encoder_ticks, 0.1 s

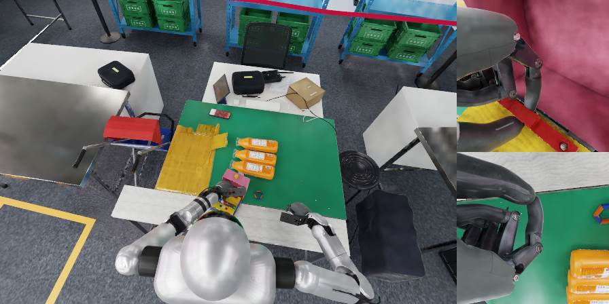R joints 5 -57 12 -111 10 21 1, 314 -329 172, 8 47 -88, 91 32 25, 0, tips 27 114 92, 9 123 135, -4 97 79, -24 102 82, -45 98 76. L joints -40 -13 -42 -42 -37 -14 19, 446 -23 57, -2 -32 -95, -91 40 -12, 10, tips 7 -111 107, -3 -123 138, -11 -95 78, -31 -98 78, -52 -94 71. Camera -85 -23 1341, 54 2 -84, 8 -100 3
2106,1398,2183,781,2162,2289,2055,0,27,114,92,9,123,135,-4,97,79,-24,102,82,-45,98,76,1593,1903,1568,1572,1622,1894,2261,10,7,-111,107,-3,-123,138,-11,-95,78,-31,-98,78,-52,-94,71

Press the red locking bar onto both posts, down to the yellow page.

2106,1398,2183,781,2162,2289,2055,0,27,114,92,9,123,135,-4,97,79,-24,102,82,-45,98,76,1594,1903,1567,1575,1621,1893,2262,0,7,-111,107,-3,-123,138,-11,-95,78,-31,-98,78,-52,-94,71
